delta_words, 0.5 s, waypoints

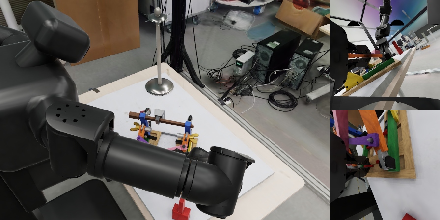R -74 948 631, -55 74 38, -39 18 -90, 11. L -111 885 697, 96 1 -27, 14 85 51, 14. Camera 977, 0 70 72, 100 0 0

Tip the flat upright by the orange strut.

R up 8 close 6 L right 1 away 1 tipaway 0 close 14
